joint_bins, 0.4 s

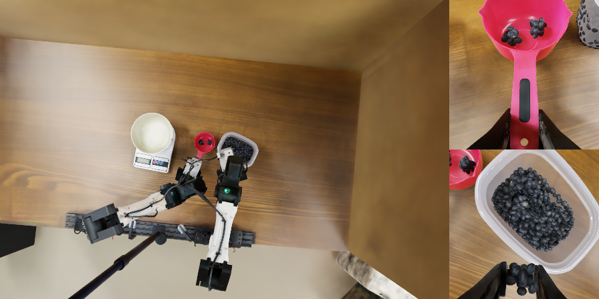R joints -6 76 51 -42 1 -30, 300 -281 118, 41 -5 -91, 37 -90 21, 21. L joints -62 117 69 -12 -30 -38, 286 -124 40, 64 -17 -75, -27 -96 -2, 20. Camera 271 -250 1342, 7 1 -100, 10 -99 0

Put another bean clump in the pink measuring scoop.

157 159 156 119 133 177 54 128 128 128 128 128 128 0
